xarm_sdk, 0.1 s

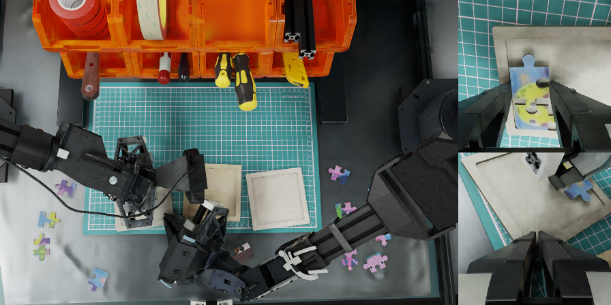R -164 76 18, 52 67 -53, 85 -45 27, 0. L -97 127 20, 8 3 -100, -99 -11 -8, 28. Camera -186 -10 790, 19 -3 -98, -2 -100 3
right.set_servo_cartesian([-163.5, 75.5, 18.4, 153.3, -53.8, 83.9])
right.set_gripper_position(0)
left.set_servo_cartesian([-96.9, 127.1, 20.1, -175.2, 0.9, -83.6])
left.set_gripper_position(418)

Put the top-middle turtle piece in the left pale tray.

right.set_servo_cartesian([-166.6, 72.6, 14.4, 153.8, -53.0, 84.0])
left.set_servo_cartesian([-97.5, 128.5, 24.9, -175.1, 1.0, -83.5])
left.set_gripper_position(359)
